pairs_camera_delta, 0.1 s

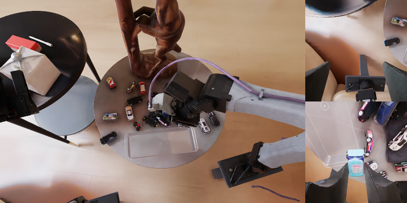R 114 72 655, -29 38 88, 11 -90 43, 25. L -341 28 451, -15 -5 99, 96 -24 13, 87. Camera 738, 0 -43 -90

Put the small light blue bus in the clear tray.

R: position x=-17 y=+28 z=-7 rotation rx=-0.1 ry=-7.5 rz=-9.5 grip=-25 | L: position x=+0 y=+0 z=+0 rotation rx=+0.1 ry=+0.0 rz=+0.0
